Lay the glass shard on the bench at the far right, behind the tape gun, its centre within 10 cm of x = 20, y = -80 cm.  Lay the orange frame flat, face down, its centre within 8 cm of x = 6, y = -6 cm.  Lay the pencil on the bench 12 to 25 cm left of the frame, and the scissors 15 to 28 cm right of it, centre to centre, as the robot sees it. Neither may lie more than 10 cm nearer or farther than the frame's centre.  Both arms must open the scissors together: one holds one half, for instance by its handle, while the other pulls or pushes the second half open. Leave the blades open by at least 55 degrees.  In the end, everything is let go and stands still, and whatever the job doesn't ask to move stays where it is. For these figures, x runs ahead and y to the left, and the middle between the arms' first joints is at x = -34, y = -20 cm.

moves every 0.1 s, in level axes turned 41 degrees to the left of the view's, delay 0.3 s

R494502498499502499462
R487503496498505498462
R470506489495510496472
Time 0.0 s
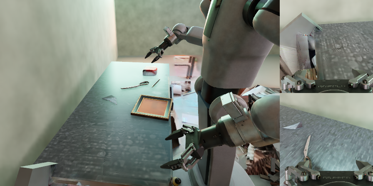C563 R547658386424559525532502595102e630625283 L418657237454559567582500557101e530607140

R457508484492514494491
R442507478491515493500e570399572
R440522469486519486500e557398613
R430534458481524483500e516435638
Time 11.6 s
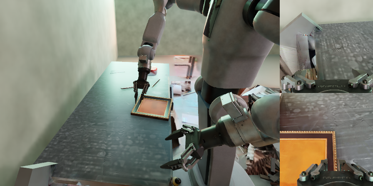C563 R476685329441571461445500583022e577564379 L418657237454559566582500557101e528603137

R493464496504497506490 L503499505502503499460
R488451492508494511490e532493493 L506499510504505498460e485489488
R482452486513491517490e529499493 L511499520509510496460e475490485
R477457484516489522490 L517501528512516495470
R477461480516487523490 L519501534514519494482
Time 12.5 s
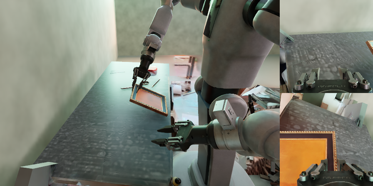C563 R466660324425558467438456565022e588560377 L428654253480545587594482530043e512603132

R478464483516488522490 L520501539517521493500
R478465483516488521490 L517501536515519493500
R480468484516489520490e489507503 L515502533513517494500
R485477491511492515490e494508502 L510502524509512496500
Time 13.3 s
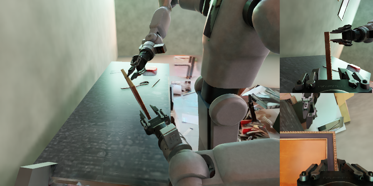C563 R451634313412526460466407515022e584564378 L445652282537502593588466466042e475625147

R499497500
R499497500
R499497500
R499497500
R499498499
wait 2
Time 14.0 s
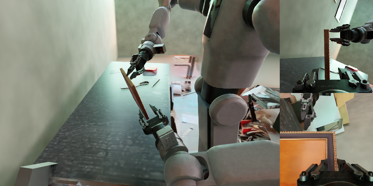C563 R450633313412525460467406513022e583564378 L445652283538500592587466464042e474627149

hold
L502500509
L505501518
L511501527
L514500533
L513499529
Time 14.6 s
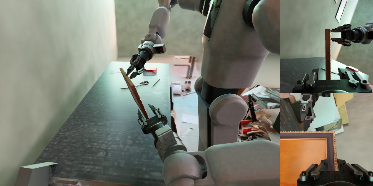C563 R449633313412525460468406513022e583564378 L445652285538500593587465465042e474628150

L511499523
L506499512500500501460
L503499504500500501460
L501500500500500500470
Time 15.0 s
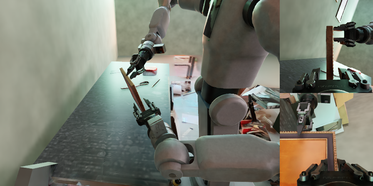C563 R449632313412525460468406513022e583564378 L449653297538500593587465465042e474633156

L501501500500500500487
L501501500500500500487
L501501500500500500487
hold
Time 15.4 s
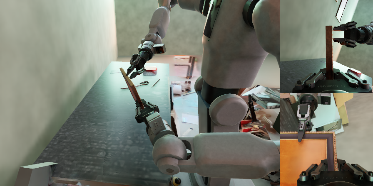C563 R449632313412525460468406513022e583564378 L450652299538500593587466464014e474634157

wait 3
R500500500500500500521
R500500500500500500521
R500500500500500500518
R501502501500500500506 L499497500
R501502501 L499497500
R501502501 L499498500
R501503501 L499498500
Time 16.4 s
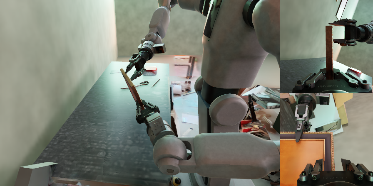C563 R449632312412524460468406513041e583564378 L451653299538500593587466465014e474634157

R509500505 L499498500
R518498509 L499498500
R537496519499502498490 L498498498502500506490
R552495526497503497490 L496499496503500511490
R557509532491508491493 L494502493505499520490
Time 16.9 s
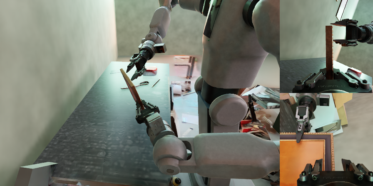C563 R452631313412524459469406513042e588564377 L451653299538500593587466465014e474634157

R556523532485512487500e576516451 L492503491508499528490
R555530530483514485500 L490503490509499530490
R555535532482515483500 L489502490509498530490
R554534531482515483500 L490502490509498531490
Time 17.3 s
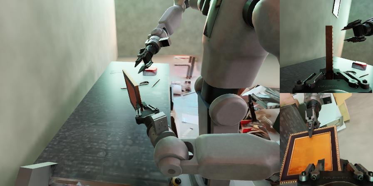C563 R469632321412527461463410520033e611564367 L449654297537502593592483464014e474633156

R555536533482515483500 L490502490509498531490
R556536532482515483500 L489503490509499530490
R557537533483515482500e515485477 L489505490508499530490
R557536532483515482500e508481487 L488508490506499531490e523512510
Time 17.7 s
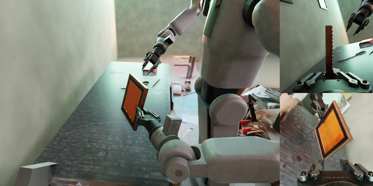C563 R494647334414541470450433555033e635568346 L444656292533507594587536467014e478632154

R558538531482514482500 L488510487505500531490e421418453
R536525520490509489500 L492502496504500517490
R536525521491509489500 L498510488502503525490e421420458
R548530524484512485500 L501521482501504533490e463451475
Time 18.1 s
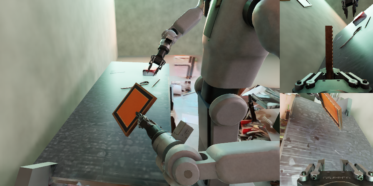C563 R513658344419552474450460577033e641564336 L441660288529511595565570471014e485635155

R556538530485512485500 L498520483502504536490e494478486
R552538529488510487500e489494517 L494516488502503535490
R538531519493505492500e488495518 L492514492501501527490
R526524513499501497500 L493513495502500520490e498492495
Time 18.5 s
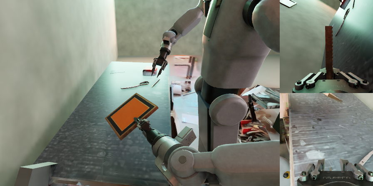C563 R533671354426562474459489591033e641562336 L436665285524519595532591473014e464614142

R514513505 L497513498502500511490e485488498
R508506502 L501517498500500503490
R502502500 L500514498495500501523
R502502500 L497510497490500502523e477477497
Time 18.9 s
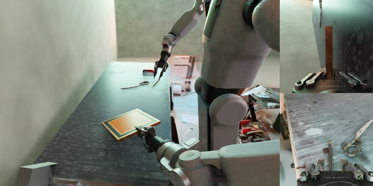C563 R546681361430566474464500593033e638561341 L434672282518526595497597475014e466612140

R502502500 L498510495485500504518e470467496
R503501500 L502513494482501504505
R503501500 L503506488489502502500
R502501500 L500500481496501502500
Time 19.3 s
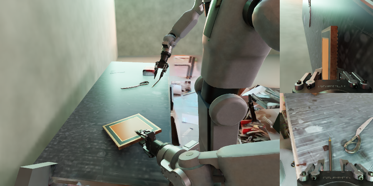C563 R546682361430566474464500593033e638561341 L433678280516533593495594467031e461608140

R502501500 L497501478e488469494
R502501500 L498500480e487470496
L499500488
L499502495
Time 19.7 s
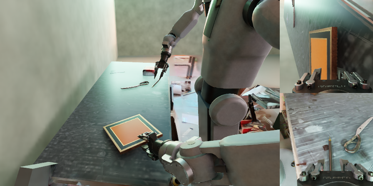C563 R546682361430566474464500593033e638561341 L432681275515550585491587451035e454597138

hold
hold
hold
hold
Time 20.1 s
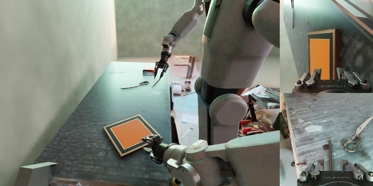C563 R547682361430567474465500594033e638561342 L432681270515550585491587451036e451590137

R494503496
R489506493
R486507491500498500500
R487508492
R489508494 Le494495502
R492508494 Le493494502
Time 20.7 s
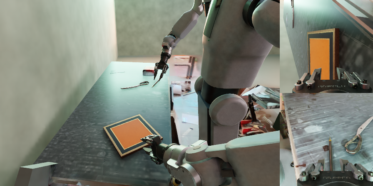C563 R544684360430567474465500594033e637562343 L431681270515550585491587451036e451590137

R495504497499500500467
R498501498499500500467
R500501500500500500479
R500501500500499500494
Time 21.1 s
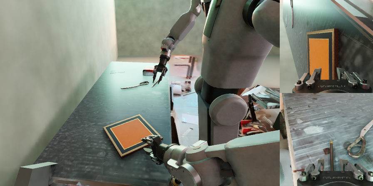C563 R541687358430567473464500593027e634563347 L432682270515550585491587451036e449588137

R500501500500499499494
R500501500500500499494
R498491498 L499494494
R496482497 L498487488
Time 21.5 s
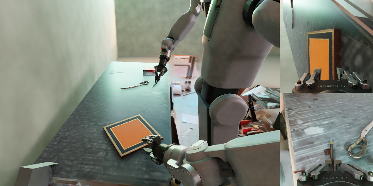C563 R540687358430566472463500593007e634563347 L432681270515550585491587451036e449587137

R479469486 L493481483500496493481
R465462475 L489477480500492486481
R450472461500500502494 L481482482500486480487
R444487455499501501494e486500520 L474486485500480475500
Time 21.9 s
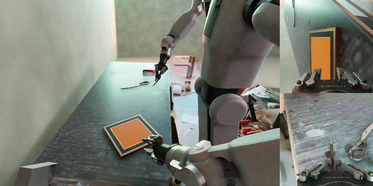C563 R540684357431567472464502593007e636562344 L430679267514550586491587451036e447582137

R443495447497500501494e476505533 L473489487499479473500
R444496446497499501494 L473489488500480473500e504493497
R445497448497499500494 L473489488500480473500e503492498
R444496448497500500494 L474491487499480472500
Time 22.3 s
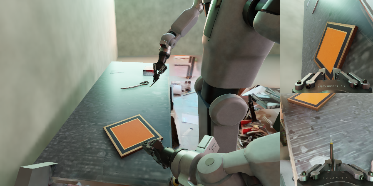C563 R524675346431568475467501594007e637561343 L423670261510545589527584454017e451576134

R445496447 L474489488500480473500
R446497447498499500494 L473490488500480473500
R446497447497500500494 L473489488500480473500
R445496448e441549521 L474489488500480473500
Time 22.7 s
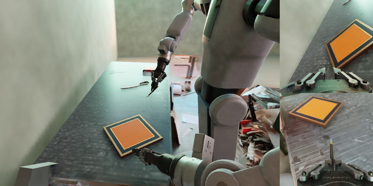C563 R498675325430567475470504595007e620570360 L409664256500542591576559473017e454574132

R446496448498499501494e441555511 L476489489500481474500
R445496450496501501494 L477490490500482476500
R445497452 L483492493500488484500
R444497453498501500494 L490495495500493490500
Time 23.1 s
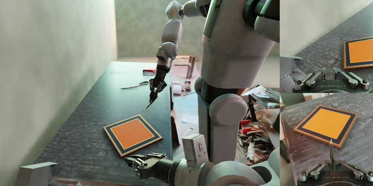C563 R476675305431567474471507596007e595585372 L398660251490544589598522500017e457573130

R444497453e433548481 L495497498500496495500e504504498
R444497453498501501494e436545474 L499498499e504504499
R444498453497502500494
R444499455 L502500501
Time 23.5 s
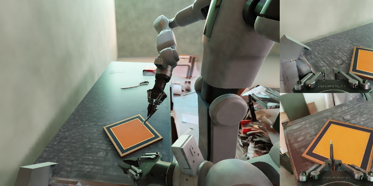C563 R454674287431567474473510596007e568604371 L392657249485547587599500517017e459574129

R444504456499501500494 L502500501
R445509458499502500494 L502500501
R461523470
R474532481
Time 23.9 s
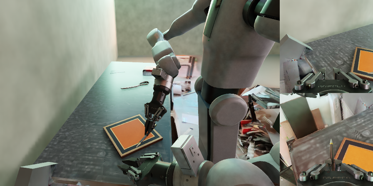C563 R432674267430566473475513596007e543619359 L391657249485547587598500518017e460574129

R489530493
R496518497
R498507501500500500519
R499502500500500500519e497496502
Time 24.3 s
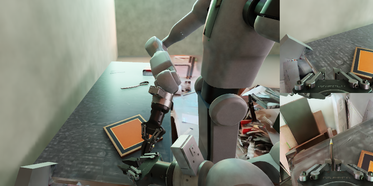C563 R419682257430566473476514596007e529624347 L391657249485547587598500518017e460574129

R499499500500500501515
hold
hold
R499498501
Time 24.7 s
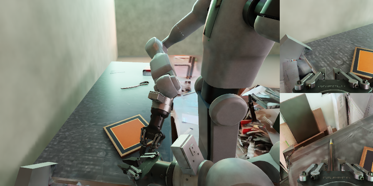C563 R418687256430566473477515596023e528625346 L391657249485547587599500517017e460574129

R499498501
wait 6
R502490501
R504480502
R513467509500501500500
R522460515500502499500
R536473530500505498500
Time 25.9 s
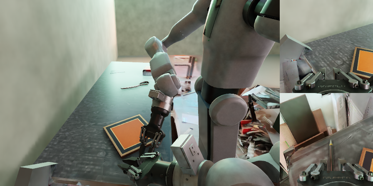C563 R418684256430566473477514596025e528624347 L392657249485547587599500517017e460574129

R546489541501507498500e543489530
R553502548501509497500e552487530 L506501506499501500500
R554502546501508497500 L512501512498502500500
R554502547501508496500 L526501527496504500500
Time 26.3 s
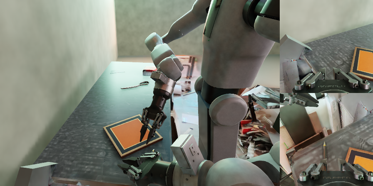C563 R429673267430568478483513598025e537620355 L392657249485547587599500517017e459574129

R554501547501508496500 L536502538495506500500
R553501547501509496500 L546500547495508500500
R553502548501509496500 L548502548493508500500
R553503548501509496500e571472503 L551501550493508500500
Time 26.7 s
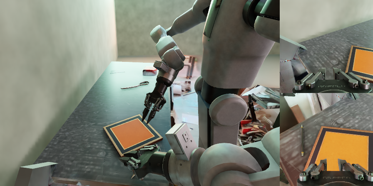C563 R450674287431571489496511599025e560614366 L398658256488551585599501514017e457573130

R554503548501509496500e573469497 L550499550494508500500
R554503549501509496500 L550500549494509500500
R553502550502509496500 L549500548493508500500
R553502550502509496500 L549501547493508500500
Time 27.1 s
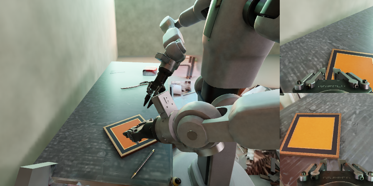C563 R471674308434575499509509599025e586602369 L416659275496559580600502504017e443570139

R554503549502509496500 L549502547493508500500
R554503551502509496500 L547503546493508500500
R554503551501509496500 L547502547493508500500
R554504552502510496500 L543502544493507500500
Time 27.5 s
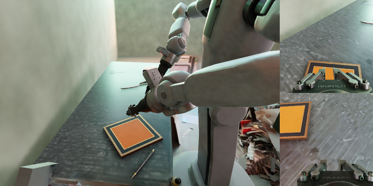C563 R492675328438578509521506598025e611583365 L435660295504567574600502493017e422563161

R555505554503510495500 L539502543494507501500
R553509550502509496500 L526502531496505501500
R551513549502508497500e506464487 L515501520497503501500
R538518535501504497500e498479498 L503502509
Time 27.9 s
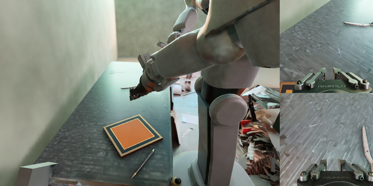C563 R512675348443580518533503594025e627563355 L455661314512574566598500482017e409558192

R524520521 L500500504
R510512509 L497501500
R505506503 L498501500
R501502500
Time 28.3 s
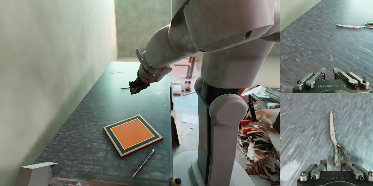C563 R529680364447581523541500591025e630552349 L461661321514577563597500478017e408558206

R501502499
R501502499
R501502499
R501502499
R501502500
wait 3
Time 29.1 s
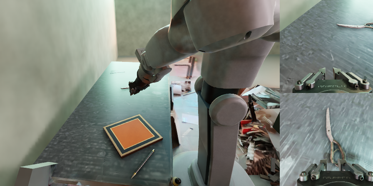C563 R530682365447582523541500591025e630552350 L461661321514577562598500478017e408558206

hold
R496503501500501500500
R492506503
R492508503500501500500
R493508505
R494509504
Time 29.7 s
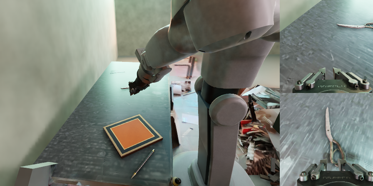C563 R530683366448582524541500591025e629553351 L461661321514577562598500478017e408558206

R494508504
R497504503500501500476
R499501502500501500476
R500500502500500500486
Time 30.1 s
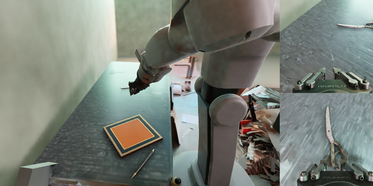C563 R527687367448582524542500591025e628558353 L461661321514577562598500478017e408558206

R499499501500500500492
R500499501500500500492
R500499501500500500492
R496493500
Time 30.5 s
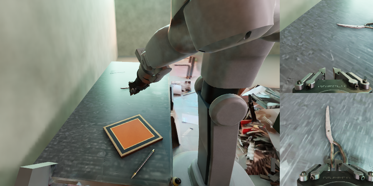C563 R526687367448582524542500591009e628559354 L461661321514577562598500478017e408558206

R493486500
R481482497501495501492
R472483494501490501492
R466487492500481501492 L505504508
R464491492500473502492 L510509516e500501527
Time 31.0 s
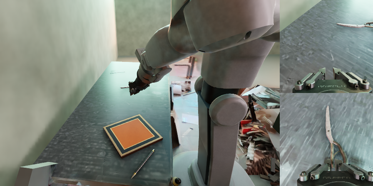C563 R525685366448583523541500591009e628559354 L461661321514577562598500478017e408558207

R467495498501472501492 L515513525e502504539
R470497499502472501492 L515516529
R468496499501471502492 L516516532
R469497499501471501492 L515516533
